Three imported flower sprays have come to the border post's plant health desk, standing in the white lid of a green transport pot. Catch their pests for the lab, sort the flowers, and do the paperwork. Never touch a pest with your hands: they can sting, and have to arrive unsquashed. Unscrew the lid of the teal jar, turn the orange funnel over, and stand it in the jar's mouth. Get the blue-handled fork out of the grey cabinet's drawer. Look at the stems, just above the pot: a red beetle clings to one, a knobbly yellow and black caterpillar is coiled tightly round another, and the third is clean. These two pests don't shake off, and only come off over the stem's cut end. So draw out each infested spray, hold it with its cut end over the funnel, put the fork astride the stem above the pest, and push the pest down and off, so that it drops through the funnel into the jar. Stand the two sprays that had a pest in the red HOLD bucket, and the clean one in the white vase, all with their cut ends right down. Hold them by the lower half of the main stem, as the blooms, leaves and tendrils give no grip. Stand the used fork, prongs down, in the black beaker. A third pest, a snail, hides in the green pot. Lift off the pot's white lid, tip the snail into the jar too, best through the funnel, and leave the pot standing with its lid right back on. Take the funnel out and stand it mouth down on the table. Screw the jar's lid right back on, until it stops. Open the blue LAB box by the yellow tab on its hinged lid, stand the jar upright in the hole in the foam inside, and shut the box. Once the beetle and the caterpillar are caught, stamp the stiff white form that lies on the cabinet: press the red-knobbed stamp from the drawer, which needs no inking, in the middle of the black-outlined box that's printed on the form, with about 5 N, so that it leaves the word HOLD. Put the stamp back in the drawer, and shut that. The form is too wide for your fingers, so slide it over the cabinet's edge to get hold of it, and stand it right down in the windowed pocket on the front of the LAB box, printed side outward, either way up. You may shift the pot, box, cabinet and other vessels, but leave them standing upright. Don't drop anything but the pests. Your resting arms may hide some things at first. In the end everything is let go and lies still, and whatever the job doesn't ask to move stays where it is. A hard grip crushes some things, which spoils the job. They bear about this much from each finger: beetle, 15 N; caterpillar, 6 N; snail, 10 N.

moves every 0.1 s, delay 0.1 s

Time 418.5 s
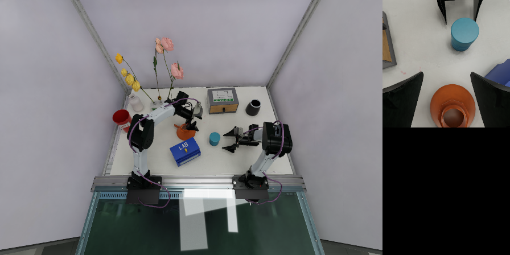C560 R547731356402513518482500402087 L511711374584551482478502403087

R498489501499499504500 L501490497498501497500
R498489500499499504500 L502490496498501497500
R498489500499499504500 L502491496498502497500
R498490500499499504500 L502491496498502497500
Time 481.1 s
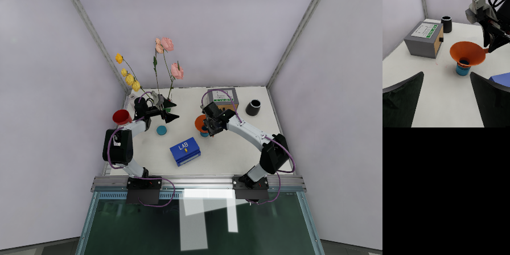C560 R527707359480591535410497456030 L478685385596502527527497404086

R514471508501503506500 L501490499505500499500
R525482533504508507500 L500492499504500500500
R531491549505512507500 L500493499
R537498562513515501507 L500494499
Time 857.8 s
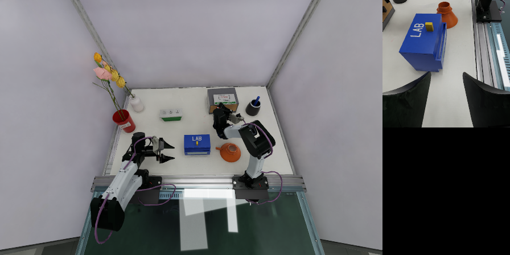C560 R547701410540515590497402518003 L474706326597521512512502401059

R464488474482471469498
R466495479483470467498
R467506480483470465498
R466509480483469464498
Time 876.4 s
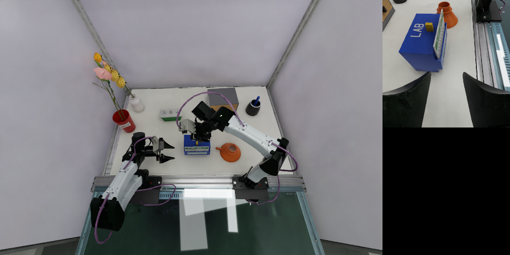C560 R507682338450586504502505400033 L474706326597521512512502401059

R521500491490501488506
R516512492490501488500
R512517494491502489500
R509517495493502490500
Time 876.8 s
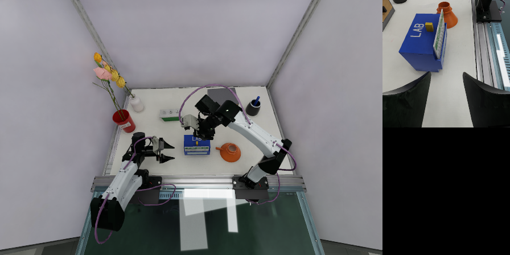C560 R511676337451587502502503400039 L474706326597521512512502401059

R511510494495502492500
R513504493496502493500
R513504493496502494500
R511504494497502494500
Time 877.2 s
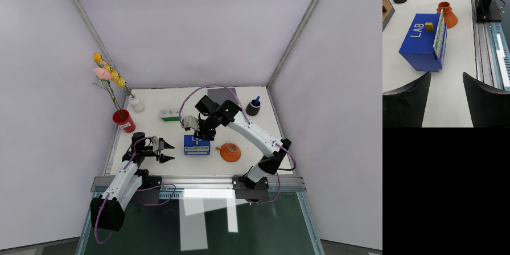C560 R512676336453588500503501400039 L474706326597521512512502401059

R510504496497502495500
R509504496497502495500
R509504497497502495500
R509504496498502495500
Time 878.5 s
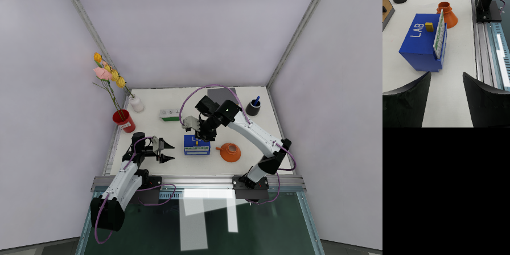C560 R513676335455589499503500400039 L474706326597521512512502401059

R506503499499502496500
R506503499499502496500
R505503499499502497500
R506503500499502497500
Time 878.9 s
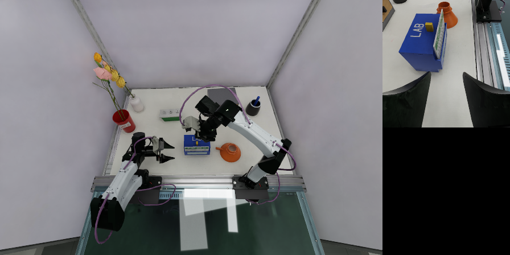C560 R513676335455589499503500400039 L474706326597521512512502401059

R506503499499502497500
R505503499499502497500
R505503499499502497500
R505503499499502496500
R505504499499502496500
R505504499499502496500
R506504500499502496500
R506504500499502496500
R506504500499502496500
R506504500499502496500
R506504500499502496500
R505503500499502497500
R504503500499502497500
R504503501499502497500
R504503500499502497500
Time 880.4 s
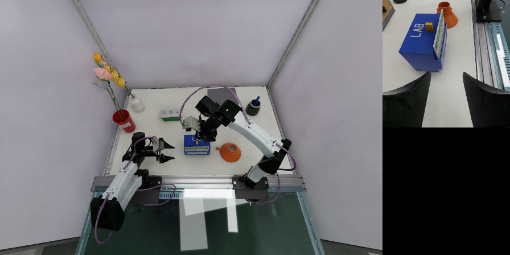C560 R513676335455590498503499400039 L474706326597521512512502401059

R504503500499502497500
R504503500499502497500
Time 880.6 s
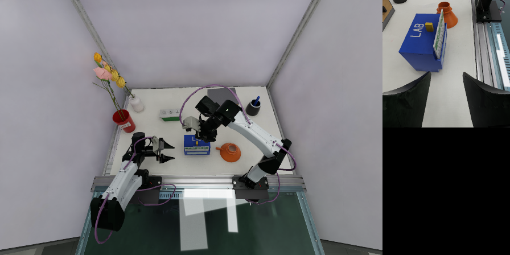C560 R513676335456590498503499400039 L474706326597521512512502401059

done
